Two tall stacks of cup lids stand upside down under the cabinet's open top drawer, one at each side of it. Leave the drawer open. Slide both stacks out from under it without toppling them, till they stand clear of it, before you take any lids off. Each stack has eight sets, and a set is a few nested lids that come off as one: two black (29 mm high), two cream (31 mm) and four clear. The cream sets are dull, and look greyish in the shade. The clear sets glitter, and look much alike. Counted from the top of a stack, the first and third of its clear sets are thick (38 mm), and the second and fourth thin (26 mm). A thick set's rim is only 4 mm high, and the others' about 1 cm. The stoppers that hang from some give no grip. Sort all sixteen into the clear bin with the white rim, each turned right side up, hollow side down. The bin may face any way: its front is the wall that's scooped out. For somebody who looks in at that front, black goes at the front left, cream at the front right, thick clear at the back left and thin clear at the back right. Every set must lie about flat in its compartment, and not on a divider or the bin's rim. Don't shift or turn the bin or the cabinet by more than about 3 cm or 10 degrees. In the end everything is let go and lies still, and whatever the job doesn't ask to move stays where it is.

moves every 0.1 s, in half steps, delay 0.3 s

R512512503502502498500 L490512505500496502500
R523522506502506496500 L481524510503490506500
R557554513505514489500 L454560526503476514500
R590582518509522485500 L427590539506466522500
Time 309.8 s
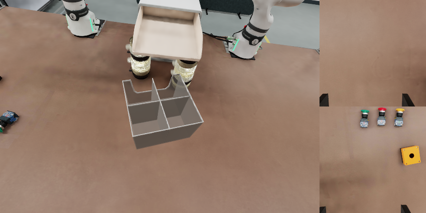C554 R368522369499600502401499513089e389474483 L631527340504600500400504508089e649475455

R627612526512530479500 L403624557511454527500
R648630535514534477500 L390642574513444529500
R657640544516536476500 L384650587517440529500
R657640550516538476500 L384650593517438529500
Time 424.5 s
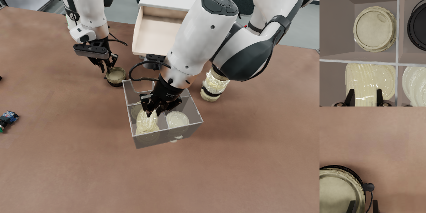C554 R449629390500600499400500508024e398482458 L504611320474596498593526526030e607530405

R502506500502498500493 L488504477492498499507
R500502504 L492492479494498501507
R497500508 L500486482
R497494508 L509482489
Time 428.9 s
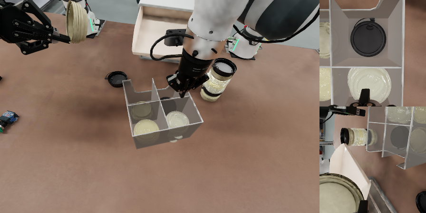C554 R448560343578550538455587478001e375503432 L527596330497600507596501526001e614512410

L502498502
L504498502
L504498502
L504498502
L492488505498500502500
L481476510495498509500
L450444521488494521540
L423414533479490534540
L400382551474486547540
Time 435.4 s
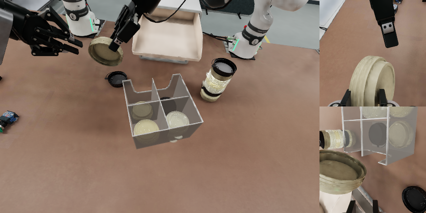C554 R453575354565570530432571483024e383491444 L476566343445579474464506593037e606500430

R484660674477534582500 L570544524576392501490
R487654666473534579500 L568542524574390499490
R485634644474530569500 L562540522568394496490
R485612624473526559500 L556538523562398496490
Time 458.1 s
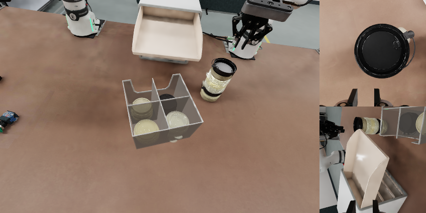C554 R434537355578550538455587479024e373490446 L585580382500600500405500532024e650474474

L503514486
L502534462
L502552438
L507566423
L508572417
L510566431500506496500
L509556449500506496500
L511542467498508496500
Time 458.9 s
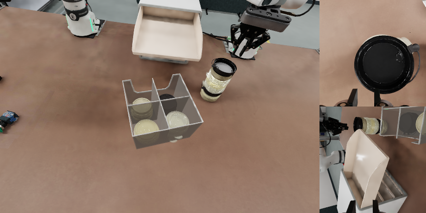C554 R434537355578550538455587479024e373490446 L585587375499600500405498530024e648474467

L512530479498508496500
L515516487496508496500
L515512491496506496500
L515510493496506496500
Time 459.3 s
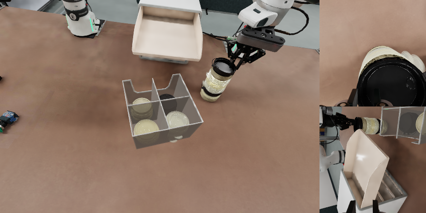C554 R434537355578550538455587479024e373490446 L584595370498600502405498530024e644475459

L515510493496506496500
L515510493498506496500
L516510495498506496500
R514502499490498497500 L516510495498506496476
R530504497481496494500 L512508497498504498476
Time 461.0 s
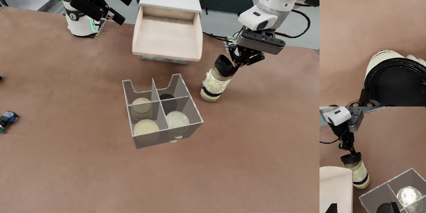C554 R493545350581558497490508401067e393481459 L585594368500600500406500533000e644475459

R698528488390460526500 L494418482516504525500
R705532481392458530500 L485448467528508540500
R703532475399458533500 L479476442537514557500
R696532468405460537500 L470492418544518566500
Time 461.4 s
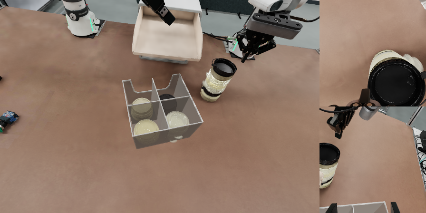C554 R520548351575560473510449415067e403483457 L586580366498600501406498535000e646474461

R662528469425470531500 L461502399547518574500
R632520472442478525500 L451506386547520578500
R588512476465486515500 L445506381546520582500
R552508477481492508500 L443502379542520583500
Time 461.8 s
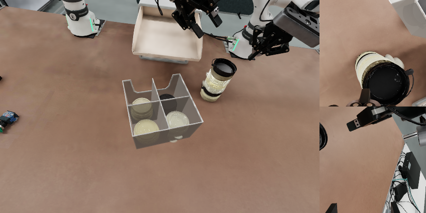C554 R547552350571557457537419454067e417491451 L586577358470593519415464538000e646477451

R532510479492496503500 L446498391535516575500
R522514480 L449492402530514568500
R534526479 L455484430521510550500
R548538475 L460474454513508535500
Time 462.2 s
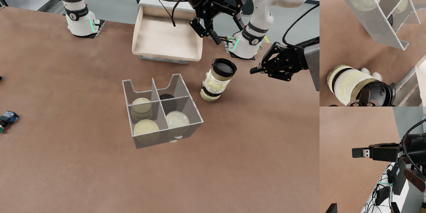C554 R556552348569554453544416468067e427496450 L583580343440569540439428533000e644487426

R565552468 L463466473506506524500
R579562463 L467460489503504516500
R581564460 L471458495501502514500
R579560461 L476464498503500512500
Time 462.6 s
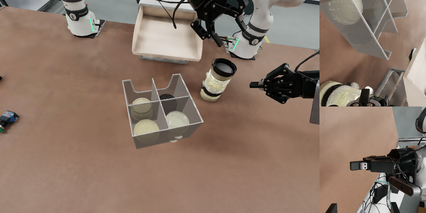C554 R557553345569554452544416470067e430500448 L581583334431554548453416528000e645498411

R563548466 L478468500503500512500
R550538473 L478470502503500512500
R537528483 L482476502503500508500
R527522491 L488484499
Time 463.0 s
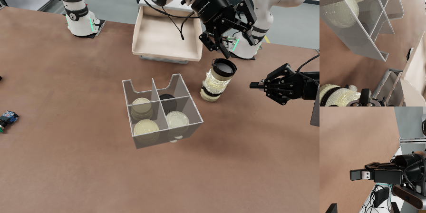C554 R565559341570554452544416470067e435507445 L580581333430553548455415529000e645499409

R522520496 L494492499
R518520500
R518522500
R516524501
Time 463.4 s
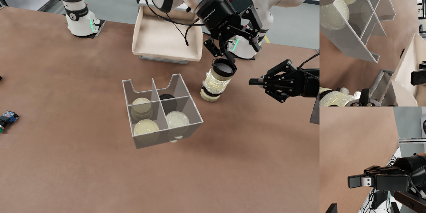C554 R568560339570553452544415470067e438512443 L577578333429550549458414528000e645499409

R516520499
R512514497
R508508497
R502500498
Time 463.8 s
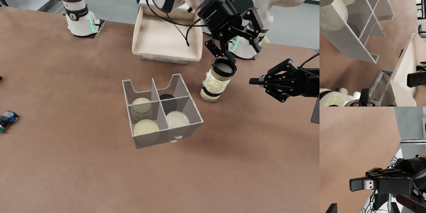C554 R569562339570554453545416469067e439513443 L577577333429550549459413528000e645499409

hold
R498496502
R496496502
R496500502
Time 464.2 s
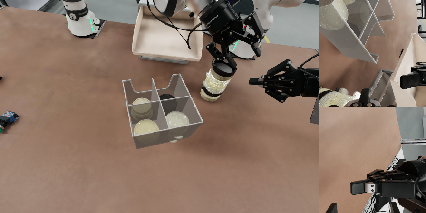C554 R570563338570554453544416469067e440515442 L577578333429550549458413528000e645500409

R496500502
R496500502
R496500502
R496500502
R496500502
R496500502
R496500502
R496500502
R496500502
R496500502
R496500502
R491496507 L503502512497500494524
R485492511 L504504524495498488524
R468478525 L511506555487496469522
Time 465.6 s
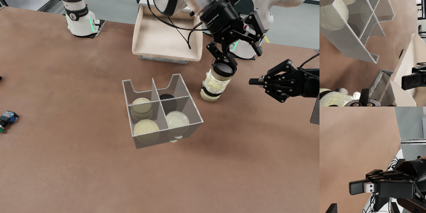C554 R570563338570554453544416469067e439515442 L577578333429550549458413528000e645500409

R453464538 L518510589479492452509
R440454550 L528508632468490433500
R433450560 L537500665461488421500
R441460554 L549496686456484416500
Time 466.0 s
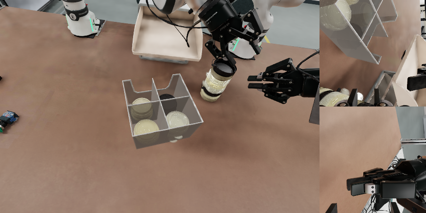C554 R568561340569554453545416470067e437510443 L577580335432557547451418528025e644495415

R450470547 L558498695452482416500
R469486531 L564504693450482420500
R484494518 L565512683449482424500
R495500507 L562514653454486438500
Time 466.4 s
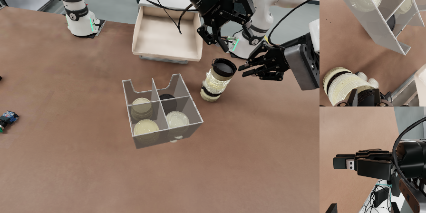C554 R560554346569555453546416470067e431501447 L577580354459586531421450535025e643481439

L557514621457488448500
R504498498 L551510578469494467500
R504494498 L546508542478498478500
R504494498 L540506516485500487500
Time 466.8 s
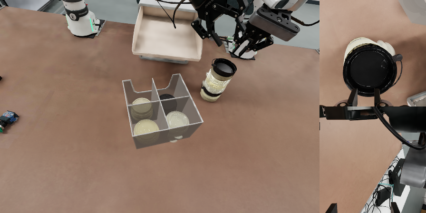C554 R557554349568556453547417469067e428497450 L581581378491599510406488533025e647474465

R504498498 L534504503487502493500
R504500498 L530502499489504495500
R504502498 L528500501489504495500
R504502498 L528500501489504495500
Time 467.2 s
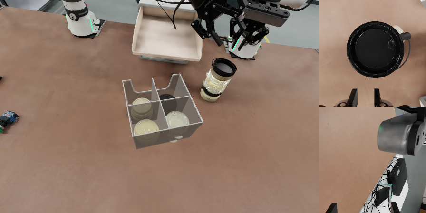C554 R557553349569555453545416470067e428497449 L583582383498600504405496531025e649474473

R504502498 L524498504492502497500
R504502498 L519496506494502499500
R504502498 L511494505
R504502498 L504496502
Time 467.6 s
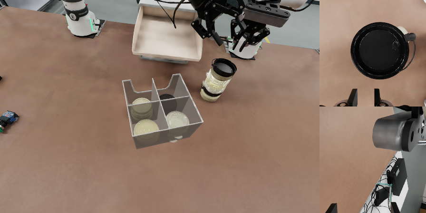C554 R557553349570554453544416469067e427497449 L586582382500600502405499533025e650474475

R504500498
R504500498 L496502498
R504498498 L494504499
R504496498 L494504499
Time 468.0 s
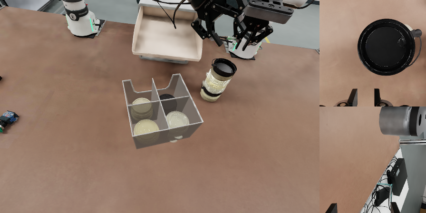C554 R557553349570554453545416469067e428497449 L588581383500600499405500532024e651474478

R504496498 L496504498
R504496498 L496504496
R504498498 L496504496
L496504496
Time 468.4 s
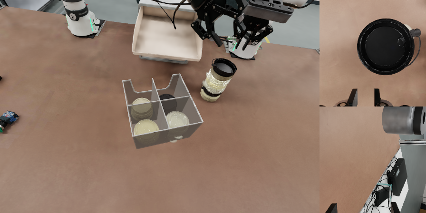C554 R557553349570554453545416469067e428497449 L587581383500600499406500533025e651474478

L496504496
L496504496
L496504496
L496502496
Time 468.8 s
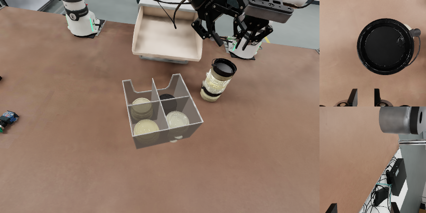C554 R557553348570554453544416469067e428497449 L587581384500600499406500533024e651474478

L498498496
L498496496
L498496498
hold
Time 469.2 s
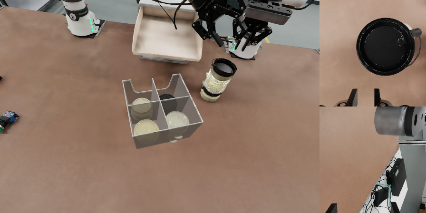C554 R558553348570554453544416469067e428498449 L587582383500600500406500533025e651474477

hold
hold
hold
L501506492
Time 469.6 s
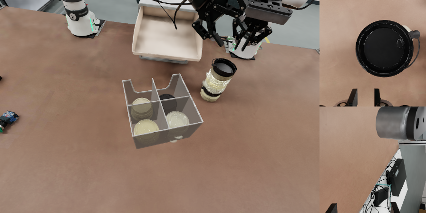C554 R558553348570554453544416469067e428498449 L587582383500600500406500533024e650474476

L501512484
L498532460
L496548436
L493560422
L492566418
L494562434
L496554452
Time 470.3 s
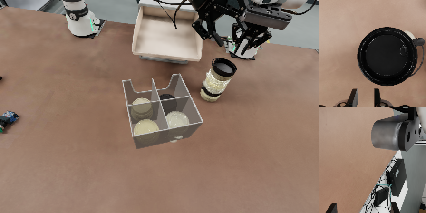C554 R558553348570554453545416469067e428498449 L587586377500600499406500533025e648474470

L497540472
L501528486
L503512492
L506508495
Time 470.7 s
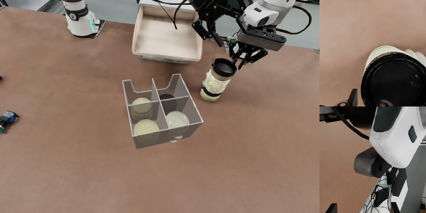C554 R558553348570554453545416469067e428498449 L585596370500600501406500533024e644475459

L506506497
L506506497
L506506497
L506506497
L506508499
L504508502
L504506504
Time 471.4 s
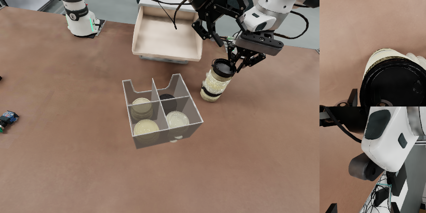C554 R558553348570554453545416469067e428498449 L585597368500600501406500533024e643475457

L503506506
L503504506
L503504506
L503504506
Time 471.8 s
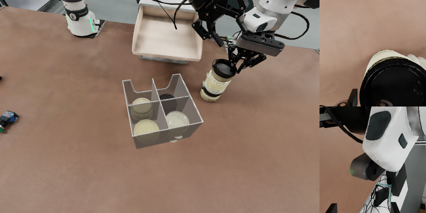C554 R558553348570554453545416469067e428498449 L586597368500600500406500533024e643475457

L503504506
L503502506500500498476
L502500504500500498476
L502500504500498500478
L503502506502498500494
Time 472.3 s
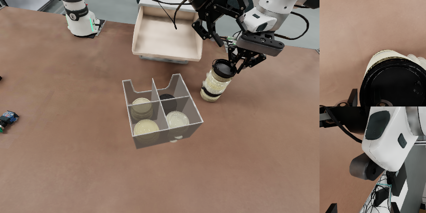C554 R558553348570554453545416469067e428498449 L586597368500600500406500533023e643475457

L503500506
L501500506
L501500506
L501498506
